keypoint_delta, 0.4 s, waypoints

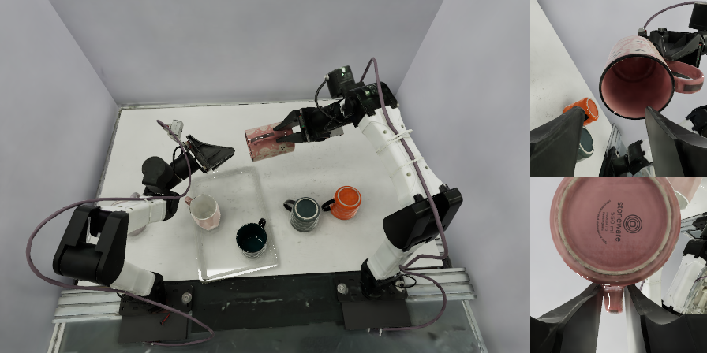R 34 584 465, -71 68 17, 24 46 -85, 18. L -109 656 466, 79 -18 58, 13 -88 -45, 57. Camera 919, -1 86 51, 100 1 0

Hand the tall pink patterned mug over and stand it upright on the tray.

R500482491488491479479476511 L500501501502496496500503502
